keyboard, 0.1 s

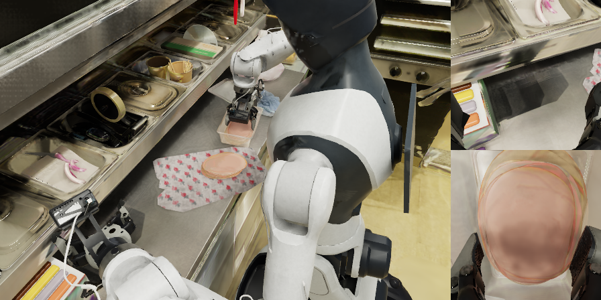R 59 816 985, -6 98 -21, -96 1 29, 94. L -267 559 380, -64 27 72, 74 -5 67, 120. Camera 843, 0 69 72, 100 0 0

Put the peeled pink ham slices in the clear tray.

R> r19 s1 x1
